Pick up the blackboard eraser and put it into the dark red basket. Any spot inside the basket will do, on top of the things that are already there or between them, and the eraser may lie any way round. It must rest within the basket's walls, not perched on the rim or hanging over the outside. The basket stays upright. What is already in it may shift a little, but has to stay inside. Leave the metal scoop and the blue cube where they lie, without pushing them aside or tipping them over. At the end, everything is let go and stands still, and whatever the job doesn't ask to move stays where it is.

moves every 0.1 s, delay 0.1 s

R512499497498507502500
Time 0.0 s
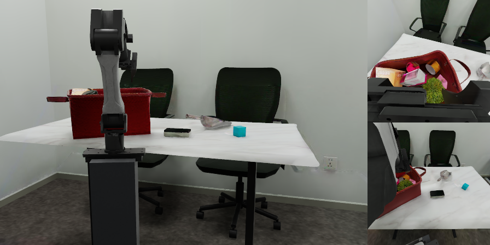C509 R437514604495567574600501506074

R524498493497514505500
R543497488494526508500
R555499481491534511500
R560501476488538513500
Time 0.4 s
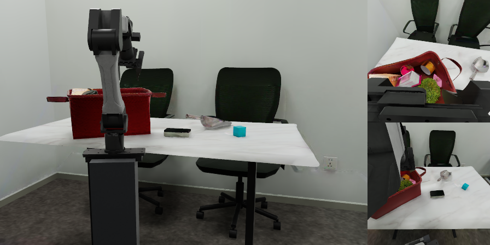C509 R446512604503567575599506491074

R561504473486540515500
R560511472485540516500
R558516471484540517500
R555525471484540517500
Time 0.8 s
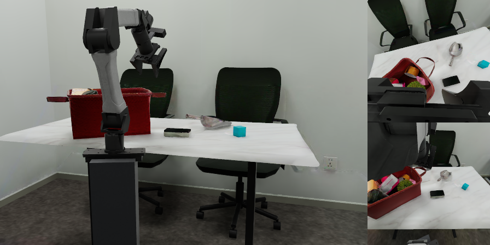C509 R468508598524572565586516451074

R553530472485540518500
R544543475485540518500
R538552477486541518500
R523562483487541517500
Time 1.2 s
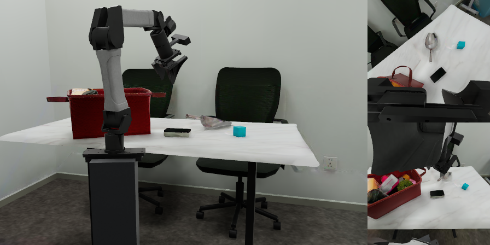C509 R487516592534583544556520419074

R514570485487543517500
R505576489487544516500
R502575493489545514500
R502565495491541511500
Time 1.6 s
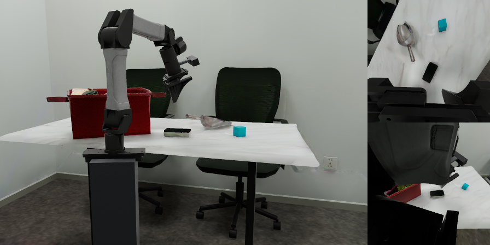C509 R490535588532593519517514402074

R501555497493536509500
R501542499495526505500
R500535499497518503500
R500525497497511501500
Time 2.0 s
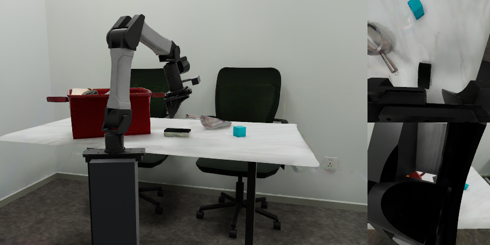C509 R491551588526596503483508402074

R500518496497507501500
R500513495497504500500
R499512494496503501500
R497512493496502501500
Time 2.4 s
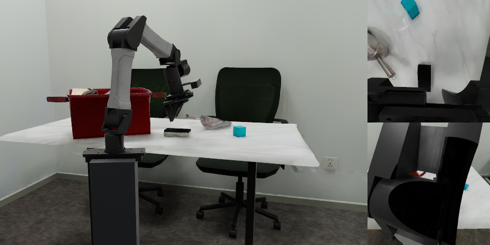C509 R491552589527596503479509403074

R497512492496502502500
R497511493496502502500
R498508495497501501500
R499503498
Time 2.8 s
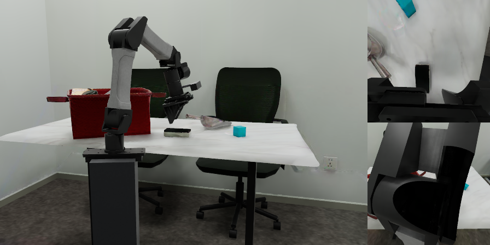C509 R491555588526597500477507403074

hold
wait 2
R501504508500499500500
R504508516500497500500
R506511523500496500500
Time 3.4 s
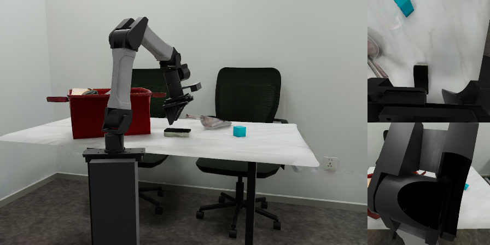C509 R491557587525597498477504403074

R509509530502495499500
R508501525504496498500
R507496518505497497500
R504493511504498498500
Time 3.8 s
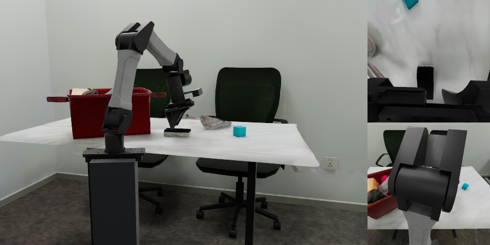C509 R492561592524597497479502402074

R503493509503498498500
R503493509503498499500
R503493509503498499500
R503494508502498499500
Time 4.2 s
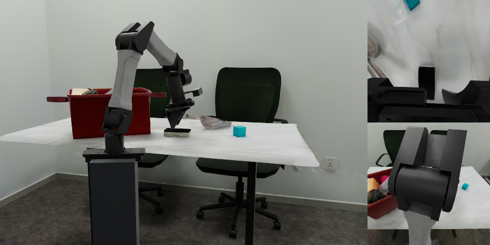C509 R492561593525597498479504402074

R501497505
R499500502
hold
R499502499
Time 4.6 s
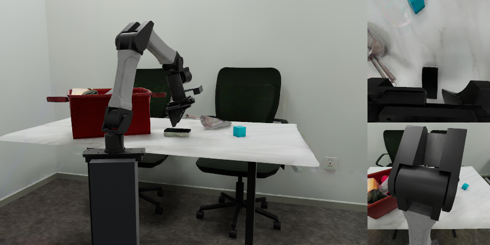C509 R493559595526596500481505402074

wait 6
R500503500
R501506501
R501510500
R502513499
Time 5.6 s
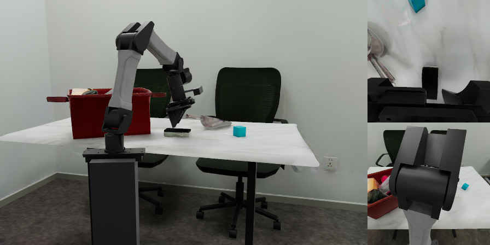C509 R493560595526597500481505402074

R502515498
R502517497
R502519497
R502520497
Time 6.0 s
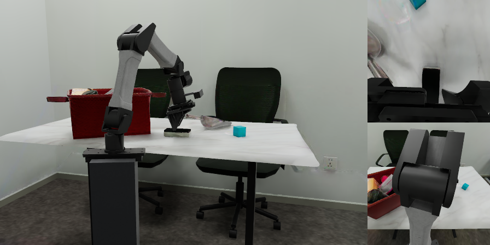C509 R493564596526597500482505402074

R503519497
R504518496
R505514497
R504512496
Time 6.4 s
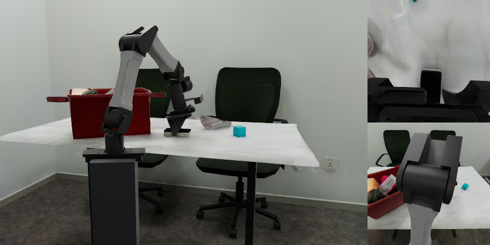C509 R494569596526597500482505402074

R503508496501501500460
R502505496500501500460
R503504499501502499460
R503503503503502499460
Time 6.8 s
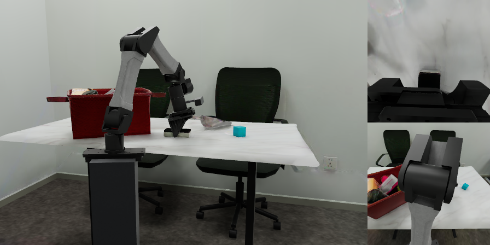C509 R494571594525597498483503402049

R503503503503502499460
R503503503503502499460
R504503503503502499490
R504503503502502499490
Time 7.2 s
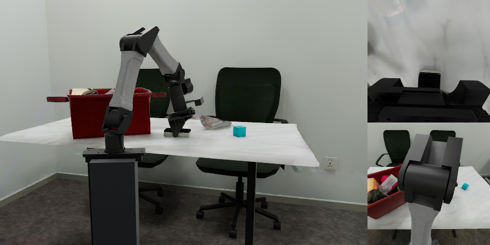C509 R494571594525597498483503402049

R504503503502502499490
R504503503502502499490
R504503503502502499490
R504503503502502499490
R504503503
R504503503502502499490
R504503503
R504503503
R504503503502502499490
R504503503502502499490
R504503503502502499490
R504487501502502499490
R504472499502502499490
R503452498503488498490
R502434497503475498490
R500420495503463497490
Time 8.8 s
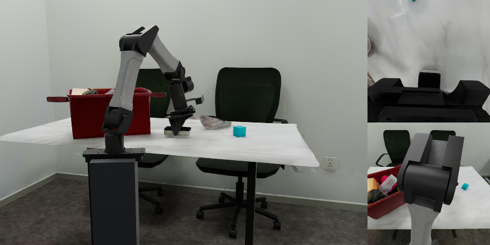C509 R494567595525597501487505401049

R497418492502456497490
R493424487499453497490
R489430482497451498490
R484432481495450499490
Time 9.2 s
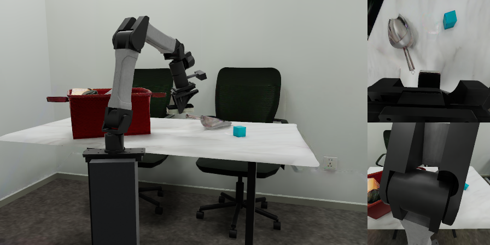C509 R497544598528594519527511404049

R481431481496450499490
R471433485496450499490
R461439488496450499490
R447456493494450499490
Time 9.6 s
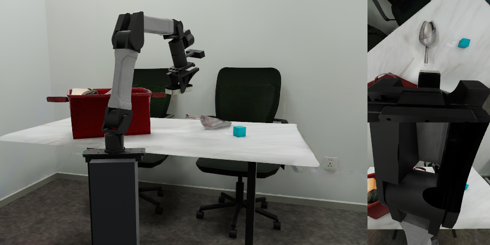C509 R495522598521592532567510426049

R436470499493449500490
R431488502492450500490
R434497504493451500490
R438504506494453499490
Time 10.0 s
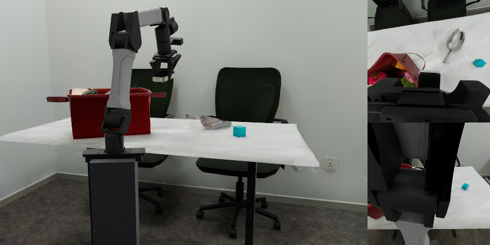C509 R477512604506592539595507469049

R441506510496454498490
R449505509498459497490
R457503508499464497490
R469500505499475498490
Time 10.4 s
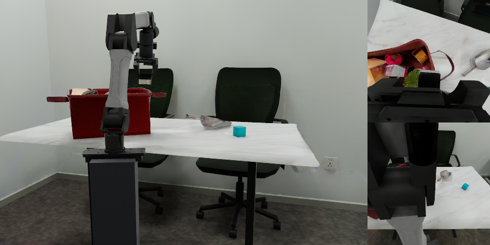C509 R458516610490593536599505514049

R476499505499484498490
R486497500499492499490
R494495496499496499490
R498494495
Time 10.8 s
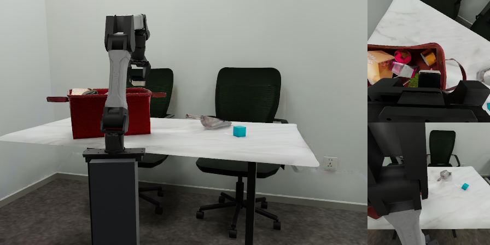C509 R451517613485593534595504530049

R499493494
R499493494
R499493494
R499495494
R499497494
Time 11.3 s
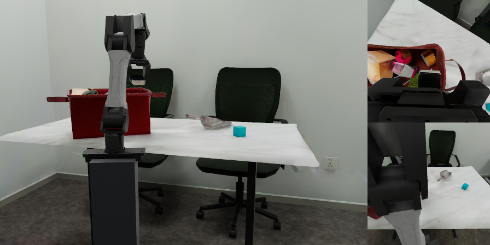C509 R451516613485593534595504531049

R499499494
R499499496
R500499498
hold
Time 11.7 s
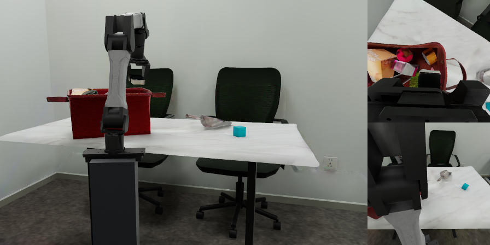C509 R451516611485593532595504531049

hold
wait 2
R500511498499500498490
R500523495497500497490
R500536494494499495490
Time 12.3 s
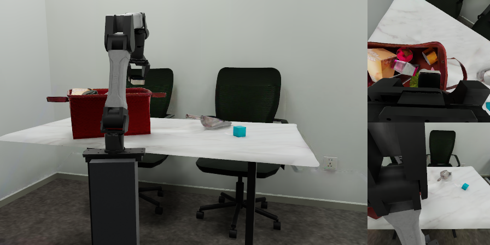C509 R450517611485594531595505532049

R501541496494499494490
R502533502498500494490
R503526505500500495490
R504517507502501496490
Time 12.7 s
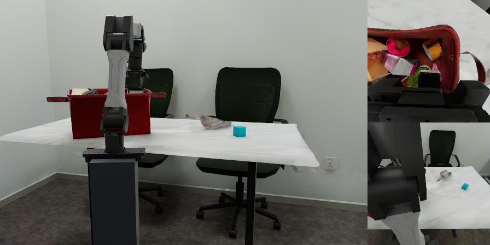C509 R449529607488597521594505533049

R504513507503501497490
R503510505502501498490
R503508505502501498490
R503507506502501498490
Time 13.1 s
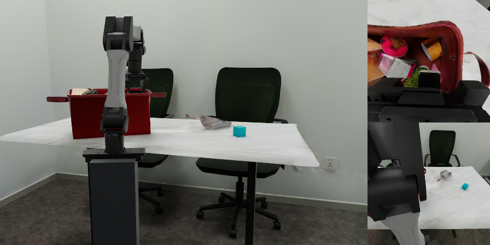C509 R450532608489597521594503533049

R503507505
R503507505
R503507505
R502506505
R502506505
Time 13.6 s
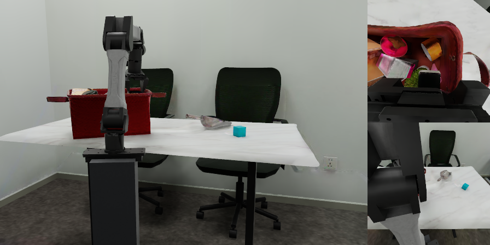C509 R450532608490597522594502533049

R502506504
R502506503
R501506503
R501506503
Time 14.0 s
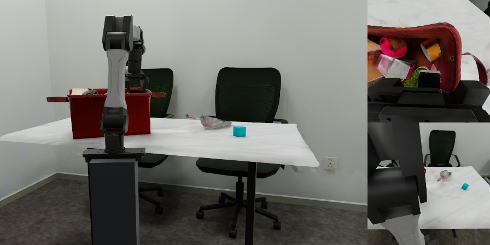C509 R450532608491597523594501533049

R501507503
R501506503
R501506503
R501506502
R501506502
R501506503
R501507502499501500516
R501506502499501500516
R501506502499501500516
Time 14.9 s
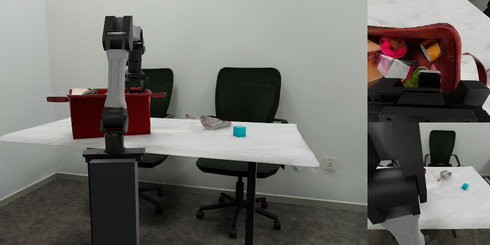C509 R450532608491597524594501533057

R500507502
R499507500
R499507500
R499507500
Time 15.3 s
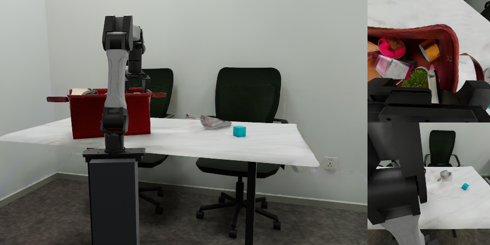C509 R451532609492597525594499533065

R500495496499500502500
R502483491
R505467480501500502509
R507452469503500503509
R509448462503500504505
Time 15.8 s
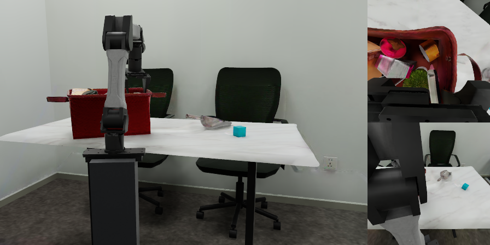C509 R451529608492596526594499533072

R509448459503499504500
R502465468501498504500
R496482476498497505500
R493493482496498505500
